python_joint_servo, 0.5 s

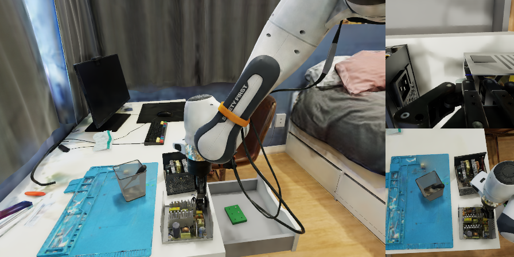R joints -1 28 21 -127 -21 152 -32, 507 203 34, 0 0 -100, -93 37 0, 4. Camera -1 456 535, 83 -38 -40, -43 -90 -2
arm.servo_j([-0.017, 0.487, 0.362, -2.208, -0.362, 2.655, -0.560])
arm.gripper.move(0.004)

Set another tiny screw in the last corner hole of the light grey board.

arm.servo_j([-0.020, 0.489, 0.370, -2.199, -0.355, 2.647, -0.564])
arm.gripper.move(0.000)
